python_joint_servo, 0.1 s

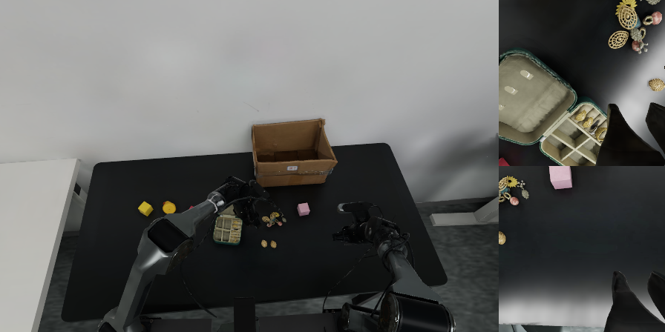R joints -15 74 -33 11 36 -26, 240 -340 150, 30 2 -96, 5 -100 0, 26. L joints -39 131 -99 -9 56 17, 338 -32 83, -1 -16 -99, -80 -59 10, 30. Camera -80 -5 1050, 55 -4 -83, -5 -100 1
right.servo_j([-0.269, 1.295, -0.573, 0.188, 0.630, -0.461])
right.gripper.move(0.026)
left.servo_j([-0.674, 2.283, -1.728, -0.165, 0.984, 0.305])
left.gripper.move(0.030)

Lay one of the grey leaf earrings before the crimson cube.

right.gripper.move(0.025)
left.servo_j([-0.748, 2.380, -1.905, -0.126, 1.062, 0.108])
